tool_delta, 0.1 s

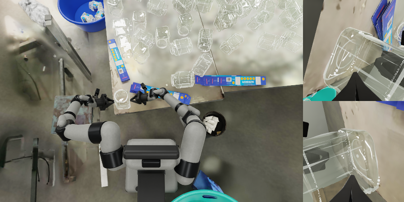R -141 1265 416, -89 45 -1, 45 88 -15, 0. L -262 1255 402, 76 59 26, 46 -78 43, 0. Camera 1320, 0 95 31, 100 0 0

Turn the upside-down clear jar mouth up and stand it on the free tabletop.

R500501478497497495500 L502500482501497506500
